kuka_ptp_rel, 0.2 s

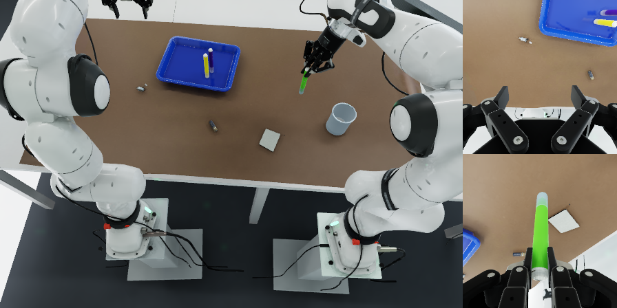R joints -22 -5 32 -117 30 101 60, 458 -197 237, -25 40 -88, -85 -52 0, 17. L joints -4 -2 -2 -89 -1 82 -4, 519 389 374, -13 -2 -99, 3 -100 1, 88. Camera -293 27 1073, 44 2 -90, 6 -100 1

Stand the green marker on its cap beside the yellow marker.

R: PTP_REL {A1 3.11, A2 3.43, A3 3.19, A4 0.74, A5 0.71, A6 9.77, A7 12.76}
R: GRIP(0.5)
